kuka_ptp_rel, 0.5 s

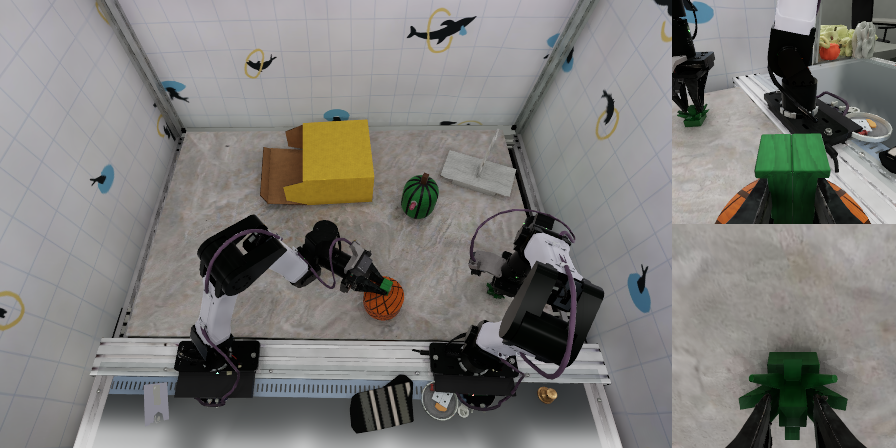R joints -26 79 41 -52 0 -93, 175 -395 37, -1 1 -100, 91 -42 -1, 23. L joints -49 117 42 64 71 9, 141 -93 118, -49 -87 -7, -87 49 2, 18. Camera -165 -14 946, 50 4 -87, 2 -100 -3

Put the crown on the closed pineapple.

R: PTP_REL {A1 0.85, A2 -2.55, A3 3.56, A4 -8.06, A5 -0.06, A6 -0.29}
R: GRIP(0.0)
L: GRIP(0.0)
